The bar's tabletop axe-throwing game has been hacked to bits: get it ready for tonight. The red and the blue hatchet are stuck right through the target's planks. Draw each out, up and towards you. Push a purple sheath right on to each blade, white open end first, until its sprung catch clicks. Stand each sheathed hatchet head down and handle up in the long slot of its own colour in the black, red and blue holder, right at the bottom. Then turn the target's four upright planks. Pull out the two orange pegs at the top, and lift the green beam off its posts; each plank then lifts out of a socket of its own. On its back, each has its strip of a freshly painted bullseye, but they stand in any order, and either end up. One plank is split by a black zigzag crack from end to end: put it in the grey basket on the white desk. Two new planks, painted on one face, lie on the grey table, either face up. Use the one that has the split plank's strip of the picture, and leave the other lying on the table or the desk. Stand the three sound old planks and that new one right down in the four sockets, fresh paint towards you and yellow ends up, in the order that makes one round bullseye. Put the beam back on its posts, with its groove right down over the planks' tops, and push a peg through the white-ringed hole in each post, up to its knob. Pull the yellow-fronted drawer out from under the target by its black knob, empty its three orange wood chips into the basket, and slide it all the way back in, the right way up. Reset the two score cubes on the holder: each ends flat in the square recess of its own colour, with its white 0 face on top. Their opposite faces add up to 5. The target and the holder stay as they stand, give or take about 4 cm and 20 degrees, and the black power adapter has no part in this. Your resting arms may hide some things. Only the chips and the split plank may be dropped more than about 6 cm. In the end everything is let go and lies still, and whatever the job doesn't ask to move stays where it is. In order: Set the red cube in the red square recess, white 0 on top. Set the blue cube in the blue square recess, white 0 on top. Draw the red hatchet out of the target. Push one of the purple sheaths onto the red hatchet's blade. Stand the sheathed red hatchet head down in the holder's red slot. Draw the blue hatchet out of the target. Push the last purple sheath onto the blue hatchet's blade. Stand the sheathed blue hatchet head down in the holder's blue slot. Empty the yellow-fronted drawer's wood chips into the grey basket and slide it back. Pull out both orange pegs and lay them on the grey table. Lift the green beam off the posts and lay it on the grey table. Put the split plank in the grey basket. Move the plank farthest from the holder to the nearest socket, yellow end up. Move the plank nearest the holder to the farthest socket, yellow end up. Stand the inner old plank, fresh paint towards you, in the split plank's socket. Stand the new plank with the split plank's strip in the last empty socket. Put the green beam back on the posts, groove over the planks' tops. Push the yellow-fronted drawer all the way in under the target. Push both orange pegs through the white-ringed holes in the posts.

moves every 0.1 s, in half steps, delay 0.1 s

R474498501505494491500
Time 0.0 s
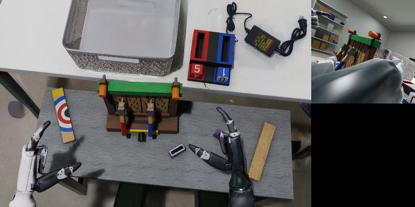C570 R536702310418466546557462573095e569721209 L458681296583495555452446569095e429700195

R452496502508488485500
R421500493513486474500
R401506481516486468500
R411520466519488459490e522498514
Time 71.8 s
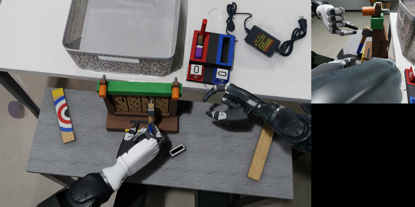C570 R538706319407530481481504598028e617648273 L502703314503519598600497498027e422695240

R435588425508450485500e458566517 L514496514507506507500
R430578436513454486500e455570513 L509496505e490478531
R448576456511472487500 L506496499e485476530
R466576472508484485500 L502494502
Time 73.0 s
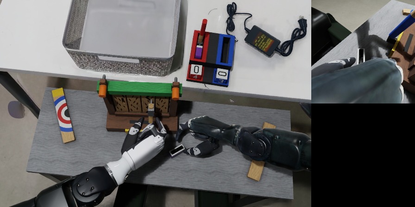C570 R525730306423549458451498587029e606664276 L504703316505516599600501495027e420690248

hold
hold
hold
R494514497 L502502516
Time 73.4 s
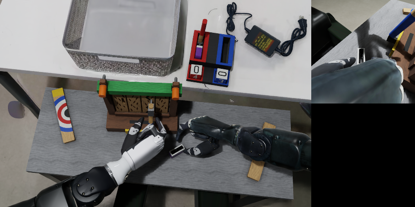C570 R525730306424549458451498587029e606664275 L504703316505516599600501495027e420690249

R489524493 L505502530
R489522491 L507500527
R487520489500498500500 L508496517
R487518493 L507498511
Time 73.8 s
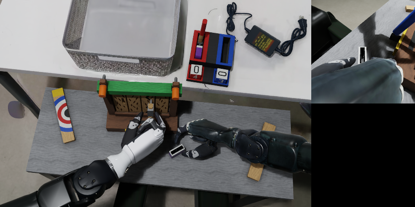C570 R524734305424550457451499587029e605667275 L504704321503516599600502496027e421689251

R487516493 L505498509
R489514493e497524490 L505500507e500492514
R493512495e501522490 L505498505e498490514
R495516493 L502498502
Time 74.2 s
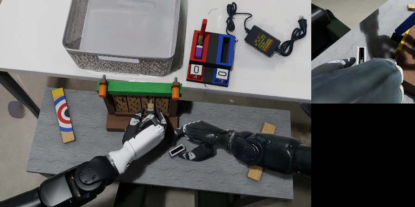C570 R522735304424550458451498587029e604669275 L505703323505516599600501495027e421689253

R495518489 L496500502
R493512493 L496500502
R498506496
R502502498
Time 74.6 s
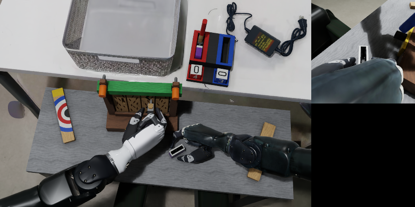C570 R521738303424549457450499587029e603671274 L504703323504516599600501495027e421688254

L502500498500500500470
L502500498500500500470
R500500500500500500467 L502500500500500500493
R500500500500500500467 L500500500500500500493
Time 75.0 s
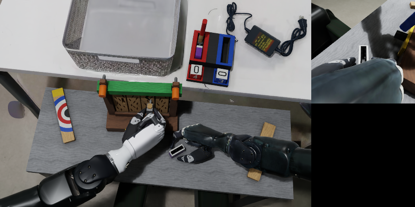C570 R521738303424550457450499587015e603672274 L504703323504516599600501495014e421688254

R500500500500500500491e505510493 L500500498500500500493
R500500500500500500490e505510493
R502502498498500500490
R504502500
